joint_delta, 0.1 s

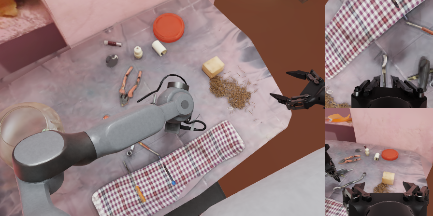R joints 84 -73 -86 116 5 -29 -80, 301 -448 257, 75 33 -56, 40 -92 -1, 89. L joints -6 -89 77 -77 49 -35 53, 388 -165 59, 8 -14 -99, 59 81 -7, 26. Camera 124 30 1110, 29 -15 -95, -45 -89 0

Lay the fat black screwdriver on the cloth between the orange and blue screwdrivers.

L456515490518448426516509
